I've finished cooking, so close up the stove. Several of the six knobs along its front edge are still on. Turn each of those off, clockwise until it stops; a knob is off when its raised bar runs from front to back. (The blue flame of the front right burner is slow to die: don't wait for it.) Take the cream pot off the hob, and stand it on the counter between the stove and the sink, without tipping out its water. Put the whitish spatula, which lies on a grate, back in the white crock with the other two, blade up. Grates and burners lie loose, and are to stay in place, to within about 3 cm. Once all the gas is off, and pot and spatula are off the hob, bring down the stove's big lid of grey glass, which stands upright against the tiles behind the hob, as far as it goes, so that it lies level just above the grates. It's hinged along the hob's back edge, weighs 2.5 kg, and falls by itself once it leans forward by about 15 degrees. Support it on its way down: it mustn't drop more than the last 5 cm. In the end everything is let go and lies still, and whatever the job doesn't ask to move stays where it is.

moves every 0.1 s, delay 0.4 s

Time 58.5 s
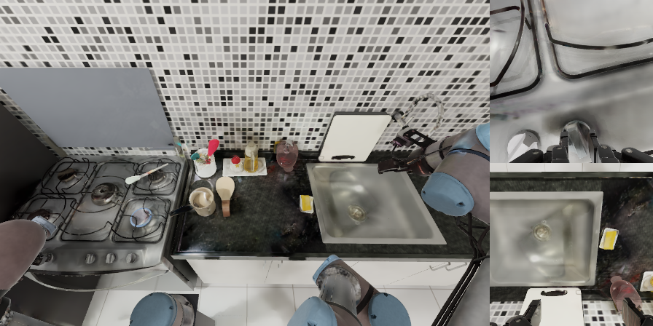C551 R619639360500589545400500500087 L292738318500597524596506473025

L500500500500508502500
L500500500500500500500
L500500500500500500500
L499500500
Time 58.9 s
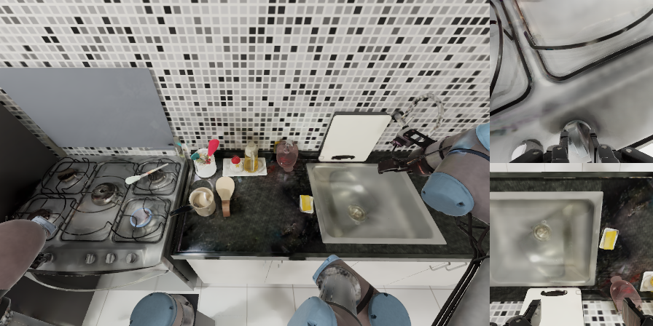C551 R619639360500589545400500500087 L292738317500597524590510458025

hold
L499497499500494499500
L500494499500489497500
L500484496500487497500
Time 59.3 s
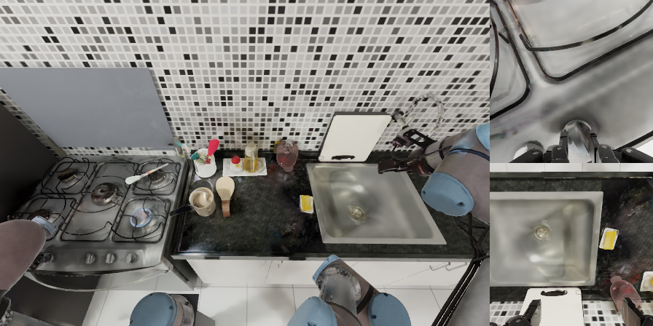C551 R619639360500589545400500500087 L292738317500597524588511455025

L499474494500486497500
L499475495500490498500
L499481496500493499500
L499488497500496500500
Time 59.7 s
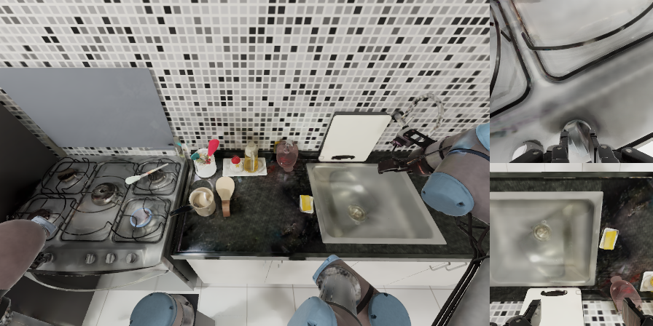C551 R619639360500589545400500500087 L292738317501597524591510459025

L499493499
L499496499
L499497499
L499498499
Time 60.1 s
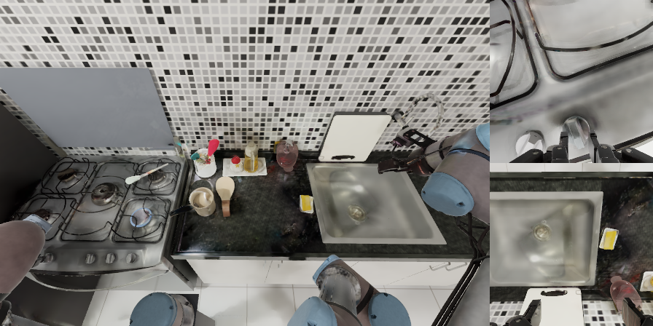C551 R619639360500589545400500500087 L292733316500597524594508466025

hold
hold
hold
hold
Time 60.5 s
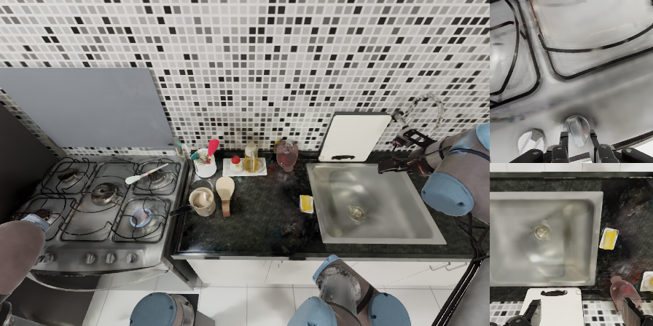C551 R619639360500589545400500500087 L292732316500597524594508467025

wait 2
L500501501500498499500
L499501501500495498500
L498501501500492497500
L497501501500488496500
L496501500500484496500
L495501500500481495500
L495501500500477494500
